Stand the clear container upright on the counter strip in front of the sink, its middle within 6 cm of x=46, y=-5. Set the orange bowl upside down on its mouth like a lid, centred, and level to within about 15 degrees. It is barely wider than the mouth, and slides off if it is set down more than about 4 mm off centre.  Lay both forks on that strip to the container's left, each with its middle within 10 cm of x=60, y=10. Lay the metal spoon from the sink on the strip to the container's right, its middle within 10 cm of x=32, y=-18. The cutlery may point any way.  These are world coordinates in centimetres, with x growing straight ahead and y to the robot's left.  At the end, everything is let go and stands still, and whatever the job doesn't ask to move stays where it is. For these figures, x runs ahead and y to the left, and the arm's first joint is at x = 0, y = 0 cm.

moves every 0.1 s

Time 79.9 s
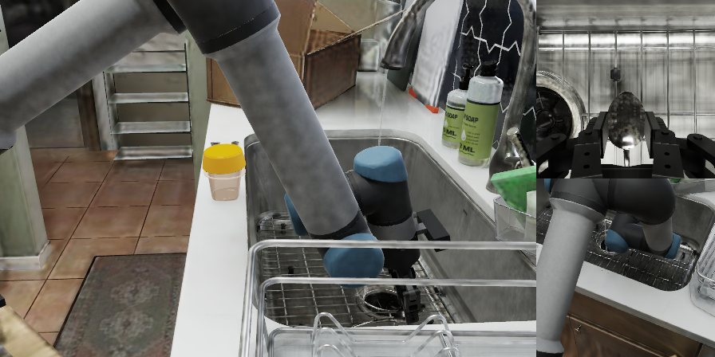C524 R565649438527596502506500400030

R514484500500500498490
R512483499
R511480499500500502490
R510479499500500504490
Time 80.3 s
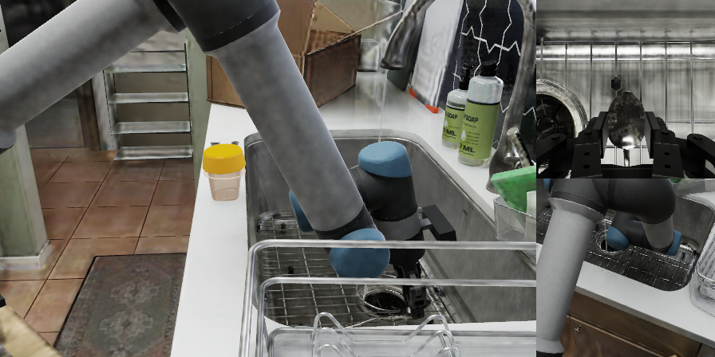C524 R567647438527596502506500400030

R510478498498494504490
R510477497497487504490
R511477496496482503490
R512477495495478502490
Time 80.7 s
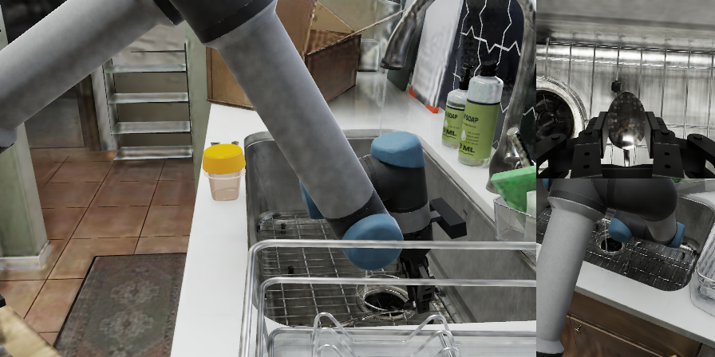C524 R568644437522597502515498401030

R512477495495476502490
R513477494495474502490
R511481496496480501490
R509484497497486500490
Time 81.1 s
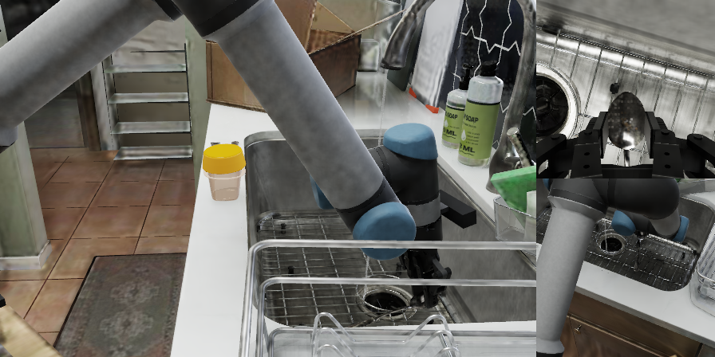C524 R570640436520598502534495406030

R507488498498492499490
R505490499499496499490
R505491499
R504491499
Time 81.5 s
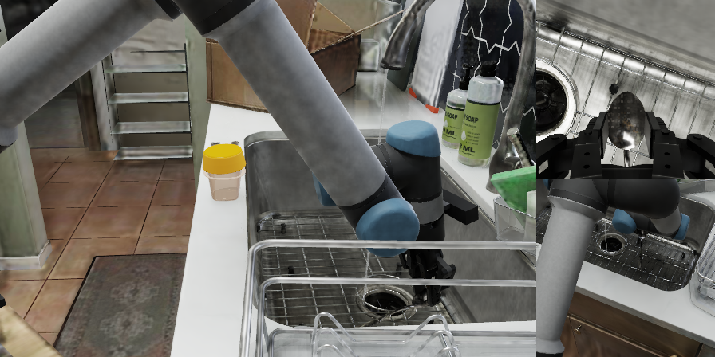C524 R571639436519598502539494408030

R504492499
R503494499
R502496499
hold
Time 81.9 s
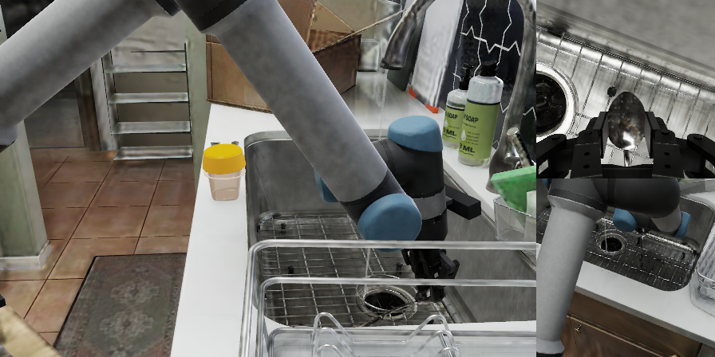C524 R572637436520598502539494408030

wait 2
R499502500
R499502500
R499502500
R499502500
R499502500
R499502500
R499502500
R496498501500499501490
R486488501498495502490
R471473502495488503490
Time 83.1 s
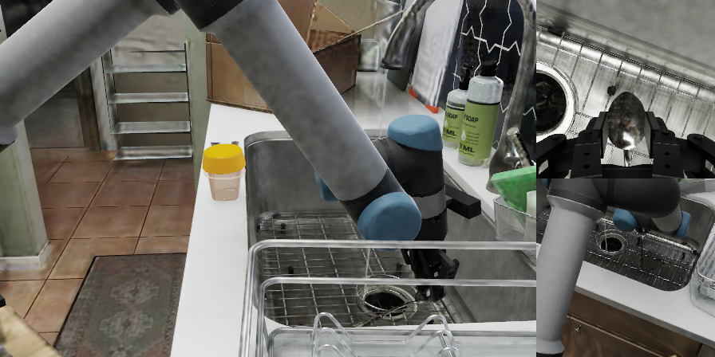C524 R571636435520598501540493408030

R453454502491480505490
R432437502487472507490
R412424500485465510490
R393417497483460512490
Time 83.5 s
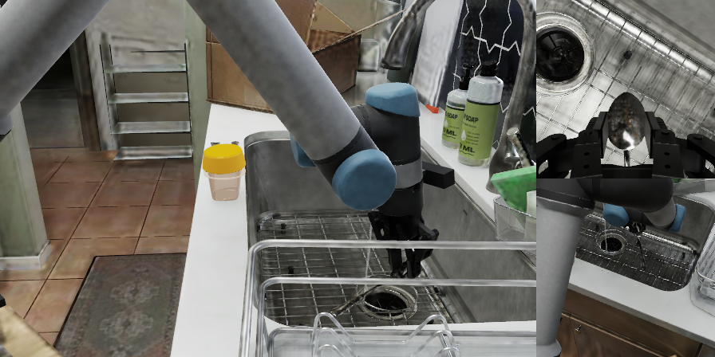C524 R557623435515599496558488419030

R412434497486468510490
R400435493486465511490
R390437489486463513490
R411451490489470510490
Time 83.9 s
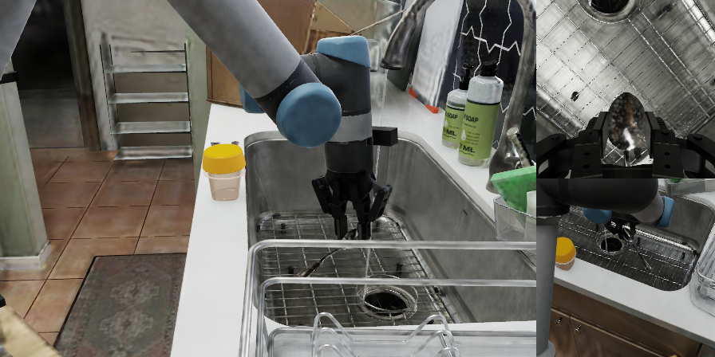C524 R533607433508599487580485442030

R400451486488467512490
R394455482488465513490
R388457479488464514490
R390463477488464514490
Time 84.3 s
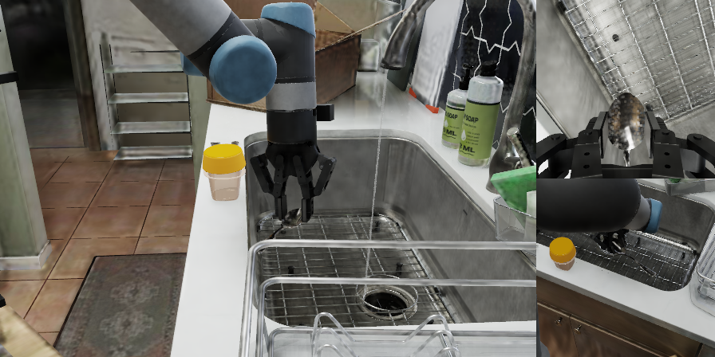C524 R509596429503598478594490468030

R403470478490469513490
R425479482492476510490
R450487488495484507490
R470493493497491504490
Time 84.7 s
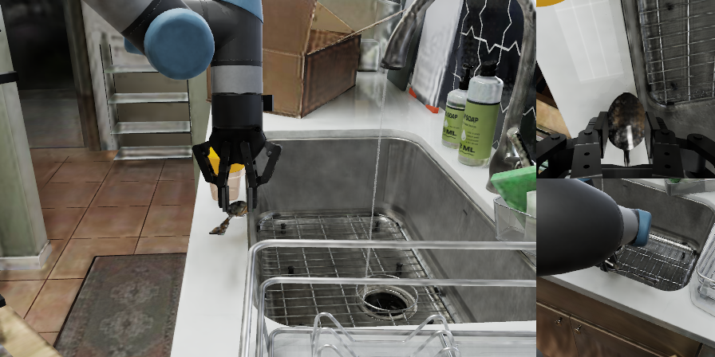C524 R490590424500596472599497489030

R484496496498495502490
R492498498
R496499499
R497499500
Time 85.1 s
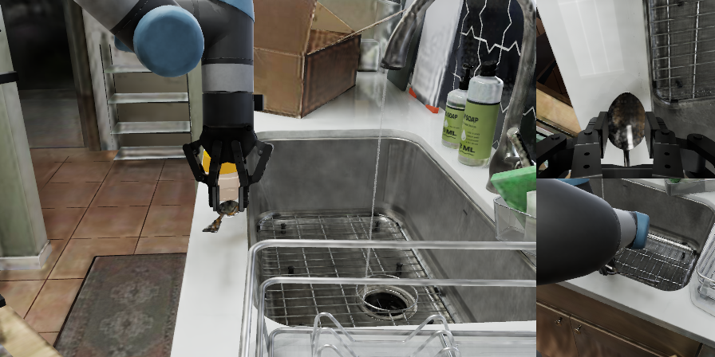C524 R487590423500596470600498492030

R498500500
hold
hold
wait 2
R498504500507498500490
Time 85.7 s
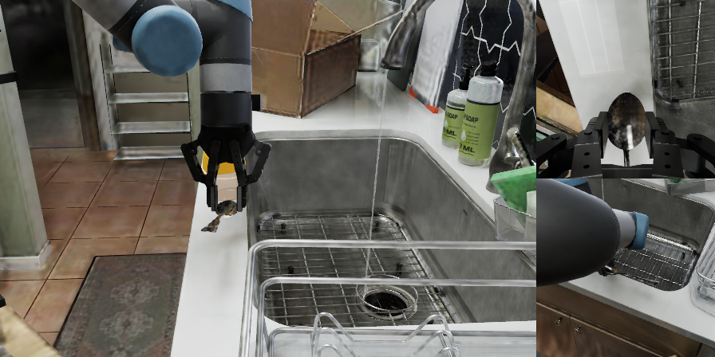C524 R487590423500595470600498493030

R496508500513495501490
R494512500518492501490
R493515500522491501490
R492516499523490500490
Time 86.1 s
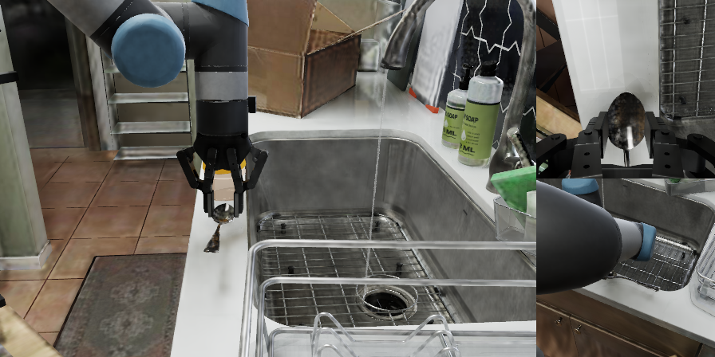C524 R485592423500599483600500498030

R492516499524490500490
R494515499519492500490
R496513500513494500490
R499511500508497500490
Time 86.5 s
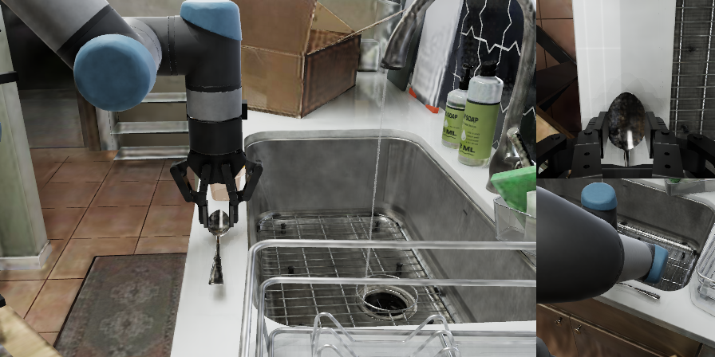C524 R483596423500600499600500505030

R500509500504499500490
R500508500
R500507500
R500505500500500500521
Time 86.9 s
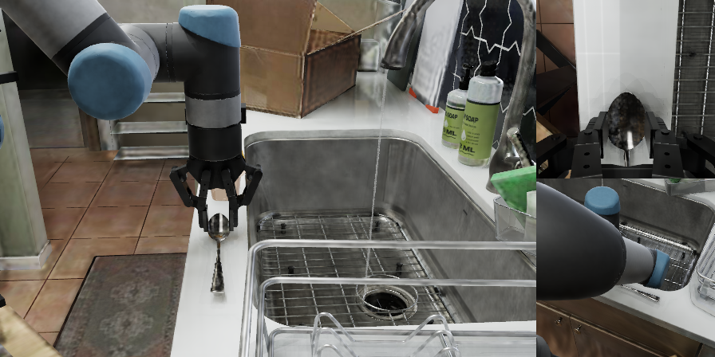C524 R483597423500600501600500506030

R500504500500500500521
R500503500500500500521
R500502500500500500521
R500502500500500500516
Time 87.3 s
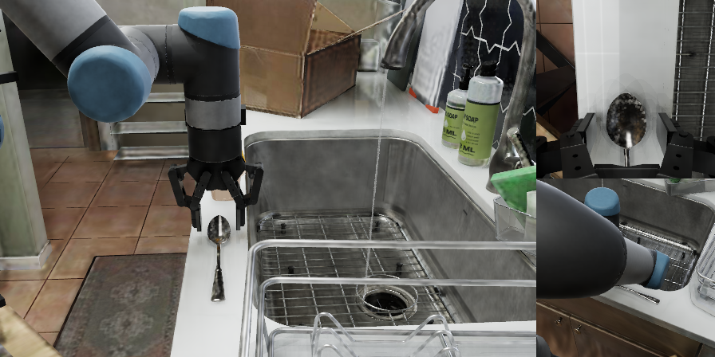C524 R483598423500600501600500506050

hold
hold
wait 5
R500494500
R500489500
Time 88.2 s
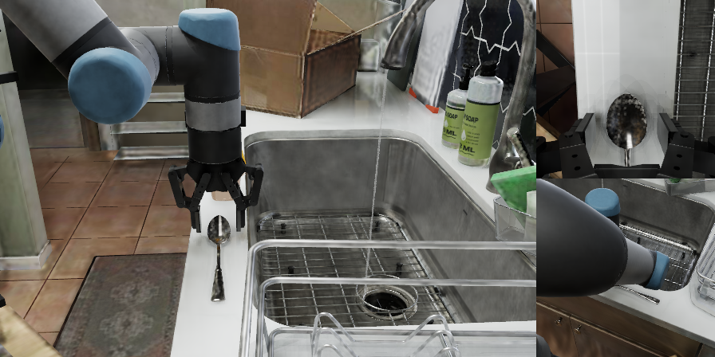C524 R483598423500600501600500506051

R501483500500500500534
R502478500500500500534
R502476500500500500534
R502475500500500499534
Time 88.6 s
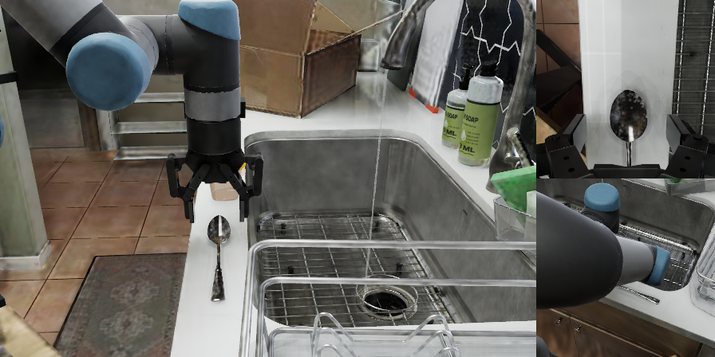C524 R483594423499600501600501506073

R502474500500500499520
R502474500500500499505
R503473500
R503473500
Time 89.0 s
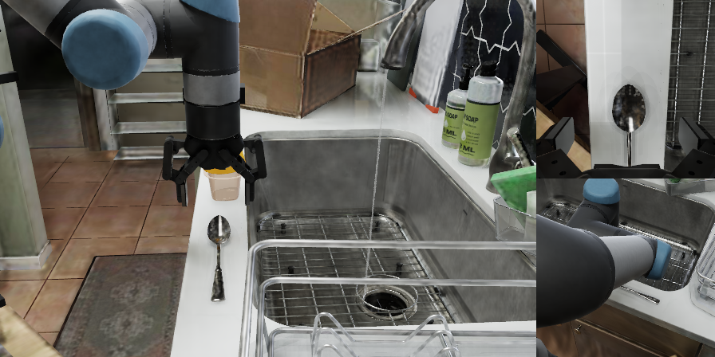C524 R483589423499600501600501506085

R503479500
R502484500
R502490500
R502493500
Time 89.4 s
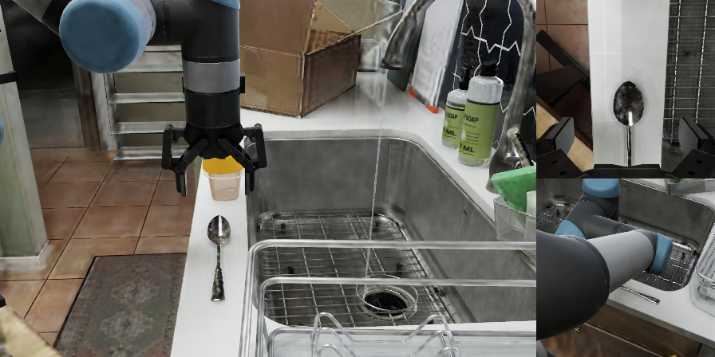C524 R483586423499600501600501506085

R502495500
R503496500
R503496500
R502497500
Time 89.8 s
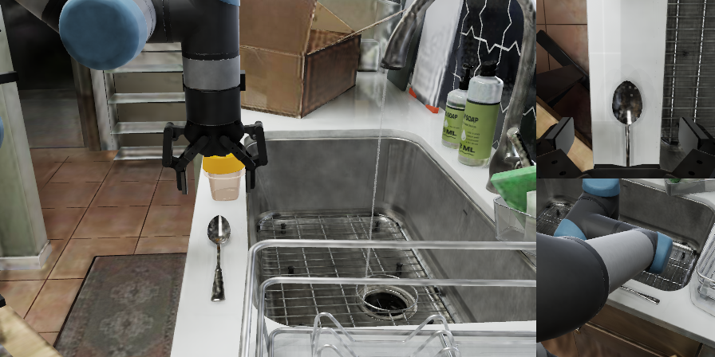C524 R483585423500600501600500506085

hold
hold
hold
hold
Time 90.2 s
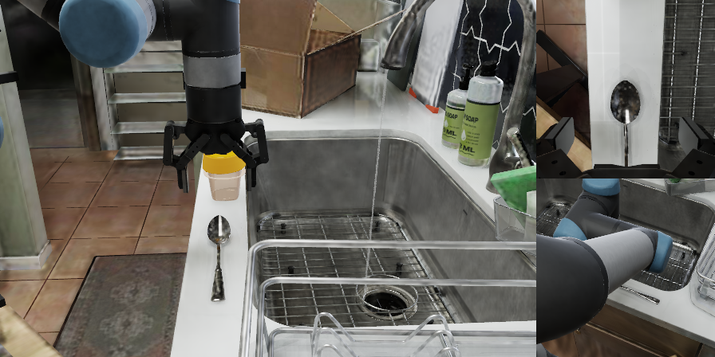C524 R483584423500600501600500506085

hold
hold
hold
hold
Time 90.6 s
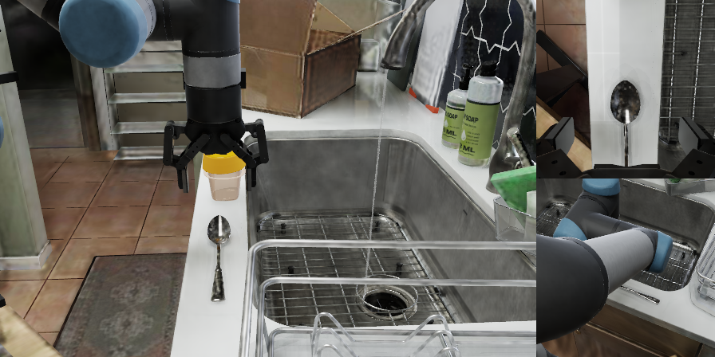C524 R483584423500600501600500506085

hold
hold
hold
hold
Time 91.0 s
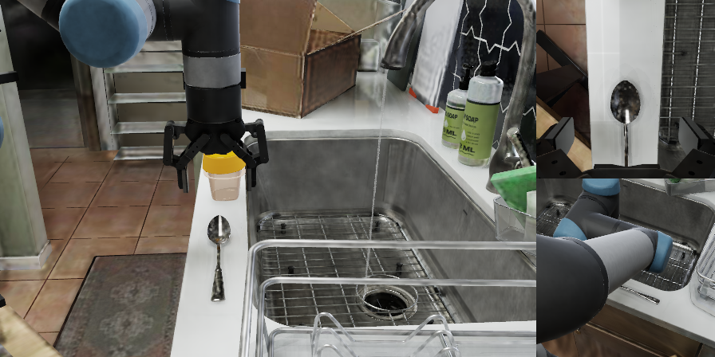C524 R483584423500600501600500506085

hold
hold
hold
hold
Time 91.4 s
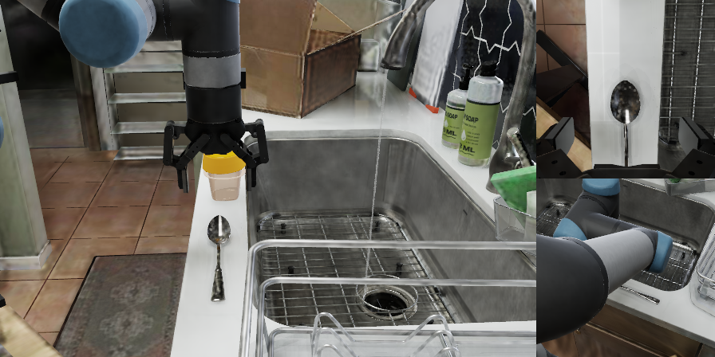C524 R483584423500600501600500506085

done
